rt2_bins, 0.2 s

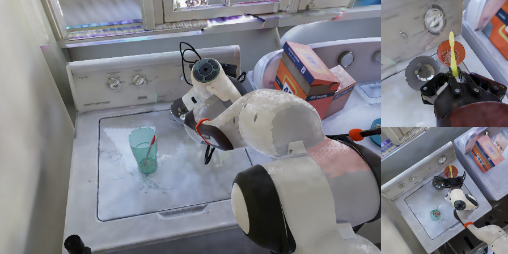R 761 -11 93, 49 -24 -84, -45 -89 -1, 22. Camera 24 214 804, 67 -12 -73, -18 -98 0

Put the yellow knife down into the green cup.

0 128 128 128 128 128 128 255
